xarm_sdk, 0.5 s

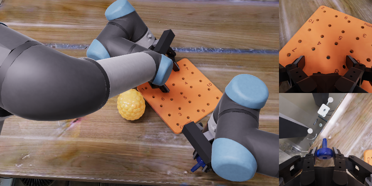R 334 -165 78, -10 15 -98, 84 55 0, 32. L 625 -92 22, -23 -57 -79, -93 37 0, 85. Camera 6 -17 881, 55 2 -84, 4 -100 0
right.set_servo_cartesian([334.0, -165.0, 78.0, -179.9, -10.2, 123.1])
right.set_gripper_position(317)
left.set_servo_cartesian([624.8, -92.3, 22.4, 179.7, -37.9, -111.3])
left.set_gripper_position(850)

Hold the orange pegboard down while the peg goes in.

right.set_servo_cartesian([335.1, -165.3, 102.2, -180.2, -0.3, 135.9])
right.set_gripper_position(5)
left.set_servo_cartesian([624.9, -92.4, 22.5, 179.7, -37.9, -111.3])
